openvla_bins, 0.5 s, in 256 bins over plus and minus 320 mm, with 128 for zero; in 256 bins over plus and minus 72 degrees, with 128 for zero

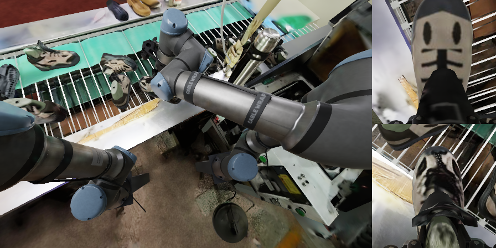R -132 -231 635, -32 21 92, 41 -85 34, 42. L -711 -75 478, 11 30 95, -14 -94 31, 35. Camera 757, 10 -32 -94

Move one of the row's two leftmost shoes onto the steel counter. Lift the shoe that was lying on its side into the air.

142 146 136 134 110 76 7 158 121 122 128 129 131 1
